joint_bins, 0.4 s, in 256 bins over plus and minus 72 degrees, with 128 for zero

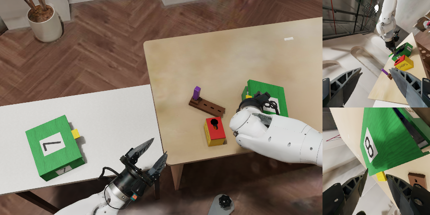R joints -11 -32 -21 -101 -98 -41 54, 542 -339 119, 70 -39 -59, -24 65 -72, 45. L joints 60 -34 -3 -98 18 -24 45, 383 24 169, 59 -78 21, -39 -51 -77, 71. Camera 41 62 1051, 48 -6 -88, -13 -99 0

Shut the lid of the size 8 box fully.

123 120 123 135 122 128 132 143 128 128 128 128 128 128 128 231
